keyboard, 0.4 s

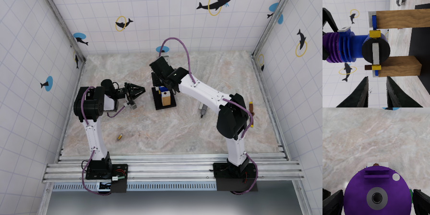R -22 738 594, -14 70 70, 98 2 17, 75. L -136 830 579, 99 1 17, -2 100 3, 20. Camera 945, -4 87 49, 100 4 0

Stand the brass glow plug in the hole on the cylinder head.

R> d12 r35 s46 k1 l1 x1 L> a2 f11 w20 k29 q12 x1
